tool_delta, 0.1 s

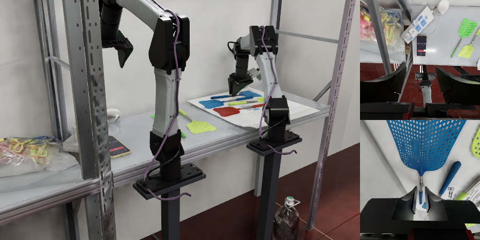R 264 550 1706, 3 97 25, 38 22 -90, 22. L -228 277 1142, -29 88 37, 81 2 59, 87. Camera 580, 0 38 93, 100 0 0

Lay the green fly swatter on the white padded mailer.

R500499496500500500502 L500500500
